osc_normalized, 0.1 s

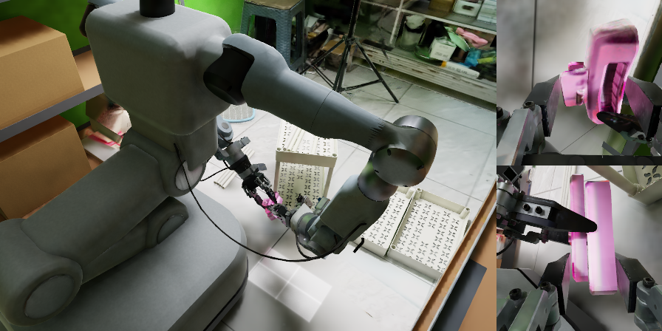R 155 -222 158, 30 79 -54, 27 -61 -74, 36. L 177 -202 152, -2 -76 -65, 18 -64 74, 52. Camera -498 -622 1054, 59 45 -67, 61 -79 0

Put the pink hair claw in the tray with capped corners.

[0.004, 0.004, 0.005, 0.000, 0.000, 0.000, 1.00, 0.000, 0.000, 0.000, 0.000, 0.000, 0.000, -0.43]
